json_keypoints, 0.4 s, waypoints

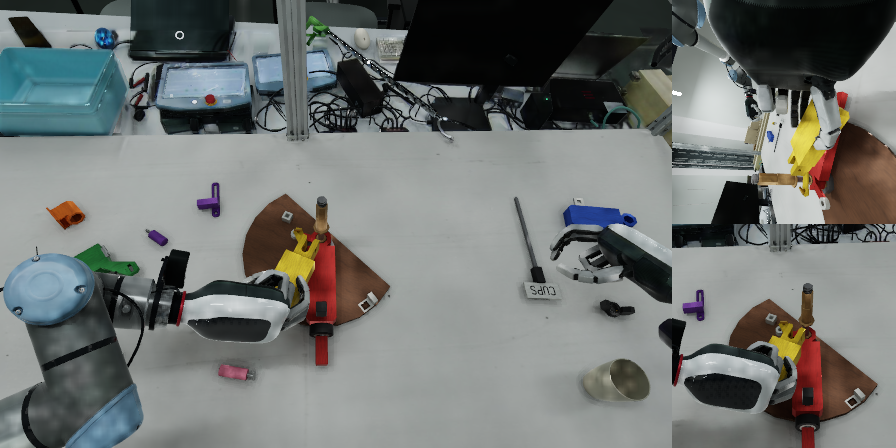R 460 -505 226, 16 97 -20, 95 -21 -24, 38, tips -29 109 192, -30 162 193, -52 159 185, -19 106 114, -62 116 85. L 445 23 169, 45 -23 -86, 45 89 0, 63, tips -66 -92 182, -64 -173 186, -84 -159 173, -37 -102 119, -79 -117 77. Camera 186 -29 844, 50 -7 -86, -6 -100 5
{"right": {"points": [440.8, -621.4, 249.9, 432.8, -499.4, 233.0, 487.7, -511.5, 219.1], "thumb": [-29.3, 109.3, 191.6], "index": [-30.0, 161.8, 192.7], "middle": [-51.5, 159.3, 185.0], "ring": [-18.6, 106.0, 113.9], "little": [-62.2, 116.1, 84.8]}, "left": {"points": [391.1, 50.3, 272.5, 463.7, 60.4, 168.8, 426.4, -14.1, 168.8], "thumb": [-65.8, -91.7, 182.2], "index": [-64.0, -173.1, 185.6], "middle": [-83.7, -159.0, 172.9], "ring": [-37.0, -101.9, 119.1], "little": [-79.5, -117.0, 76.9]}}

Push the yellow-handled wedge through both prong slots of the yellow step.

{"right": {"points": [440.7, -621.4, 249.8, 430.7, -498.9, 233.4, 489.7, -511.9, 218.5], "thumb": [-29.3, 109.5, 191.5], "index": [-30.0, 161.5, 192.5], "middle": [-51.5, 159.2, 184.9], "ring": [-18.5, 106.1, 113.8]}, "left": {"points": [401.1, 44.9, 254.4, 463.3, 34.4, 150.7, 446.9, 1.6, 150.7], "thumb": [-65.7, -91.6, 182.3], "index": [-64.0, -172.6, 185.4], "ring": [-36.8, -102.0, 118.9]}}
